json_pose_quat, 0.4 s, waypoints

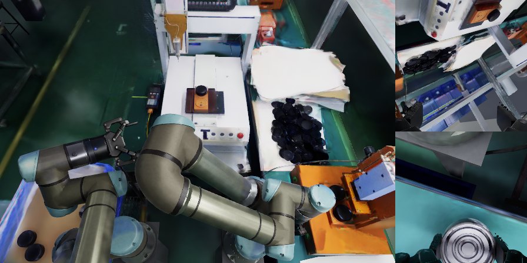R 92 -391 37, 0 0 -100, 95 30 0, 62. L 277 159 369, 52 -81 -26, 79 33 51, 87. Camera -107 -27 993, 54 0 -84, 2 -100 1
{"right": {"position": [0.092, -0.391, 0.037], "rotation": [0.002, -0.590, -0.808, 0.001], "gripper": 0.062}, "left": {"position": [0.277, 0.159, 0.369], "rotation": [0.591, 0.561, 0.564, -0.134], "gripper": 0.087}}

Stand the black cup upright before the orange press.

{"right": {"position": [0.093, -0.391, 0.018], "gripper": 0.022}, "left": {"position": [0.277, 0.158, 0.369], "rotation": [0.592, 0.561, 0.563, -0.134]}}
